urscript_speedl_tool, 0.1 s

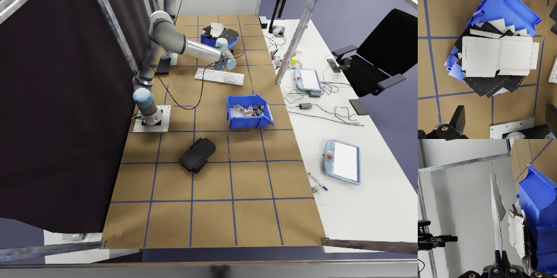R 100 771 1332, 14 2 99, -15 99 0, 1. L 54 598 1730, -9 96 -28, 5 -27 -96, 87. Camera 1018, -1 87 49, 100 1 0

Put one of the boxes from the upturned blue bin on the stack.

speedl(in_tool([0.077, -0.038, -0.338, 0.06, -0.16, -0.06]), a=5) # right
rq_move(255) # right
speedl(in_tool([0.000, 0.000, 0.000, 0.00, 0.00, 0.00]), a=5) # left
rq_move(2) # left
